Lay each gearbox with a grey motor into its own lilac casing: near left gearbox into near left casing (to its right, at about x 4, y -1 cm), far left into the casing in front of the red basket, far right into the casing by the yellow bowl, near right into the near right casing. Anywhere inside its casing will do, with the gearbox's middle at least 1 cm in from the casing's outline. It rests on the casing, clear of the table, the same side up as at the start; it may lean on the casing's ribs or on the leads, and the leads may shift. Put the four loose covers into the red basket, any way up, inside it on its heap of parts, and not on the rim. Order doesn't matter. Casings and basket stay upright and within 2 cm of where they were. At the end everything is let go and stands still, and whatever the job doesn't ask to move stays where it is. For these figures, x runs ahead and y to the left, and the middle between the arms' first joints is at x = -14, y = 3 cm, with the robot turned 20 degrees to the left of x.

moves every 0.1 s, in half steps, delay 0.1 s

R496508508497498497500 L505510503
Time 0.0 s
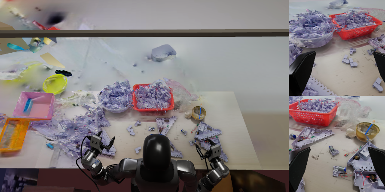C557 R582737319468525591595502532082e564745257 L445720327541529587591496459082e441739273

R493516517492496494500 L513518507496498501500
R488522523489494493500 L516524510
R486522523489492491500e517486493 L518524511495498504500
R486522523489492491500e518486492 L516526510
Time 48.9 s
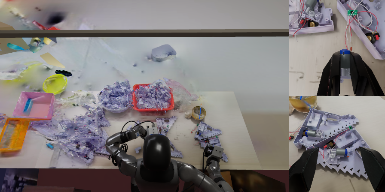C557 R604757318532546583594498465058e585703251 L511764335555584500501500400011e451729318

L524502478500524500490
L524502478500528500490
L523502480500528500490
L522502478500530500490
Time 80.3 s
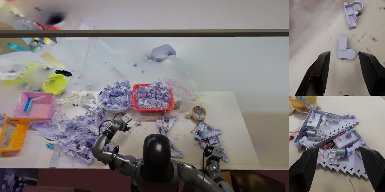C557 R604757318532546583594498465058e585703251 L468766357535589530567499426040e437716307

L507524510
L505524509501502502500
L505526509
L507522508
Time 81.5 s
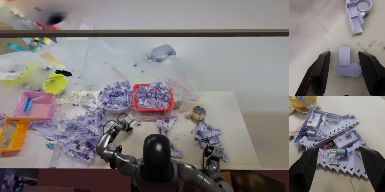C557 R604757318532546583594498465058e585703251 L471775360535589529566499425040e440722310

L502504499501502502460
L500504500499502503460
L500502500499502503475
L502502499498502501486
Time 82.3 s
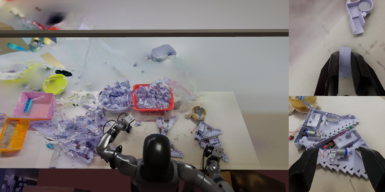C557 R604757318532546583594498465058e585703251 L471775360534589530566500424015e440722311

L503468501
L506464506
L509462510
L509464510
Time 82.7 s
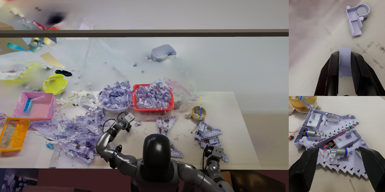C557 R604757318532546583594498465058e585703251 L471771361533590529565501424015e440720311

L509464510
L506476505
L505486503
L504494501
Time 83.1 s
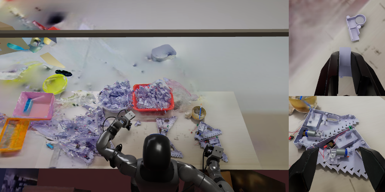C557 R604757318532546583594498465058e585703251 L472766362533590529566501425015e441718313

L503494503
L503492503
L503492503
L503494503
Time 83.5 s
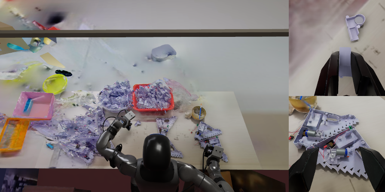C557 R604757318532546583594498465058e585703251 L472766362533590529566500425015e441718313

L501496502
hold
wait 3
L503488501502498499490
L503476503503496497490
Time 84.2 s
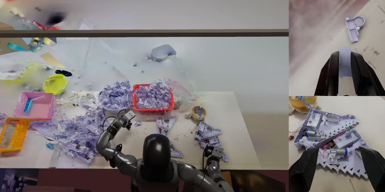C557 R604757318532546583594498465058e585703251 L473765362534589530566500425015e441718313

L503468503503494497490
L501468504504494499490
L501478502
L503482503502494499490
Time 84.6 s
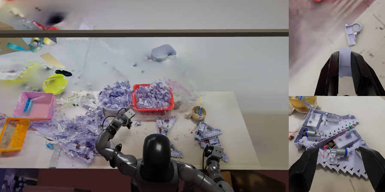C557 R604757318532546583594498465058e585703251 L473760363535588532567500426015e441717313

L509478508503492497490
L512474511505492496490
L517476514505492496490
L518480517506490498490
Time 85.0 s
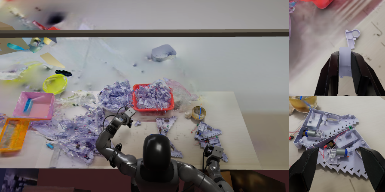C557 R604757318532546583594498465058e585703251 L475756365535587536570501429015e441716314

L519480519505490496490
L511488513503492497490
L511490515504490499490
L516494518506490498490
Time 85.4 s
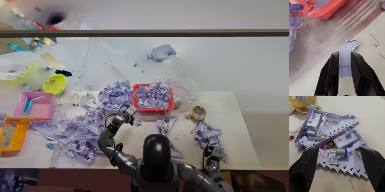C557 R604757318532546583594498465058e585703251 L478753368534585541574502433015e443717316

L523492520505490496490
L520490523507488496490
L517492520505490496490
L519492519505490496490
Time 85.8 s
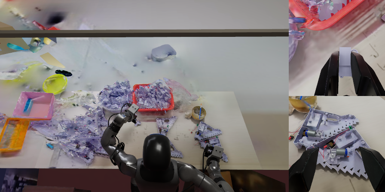C557 R604757318532546583594498465058e585703251 L482751371534582546578503437015e447719319

L517492522508488498490
L524494522507488496490
L522492524509486495490e514502512
L520494523508486498490e514498510
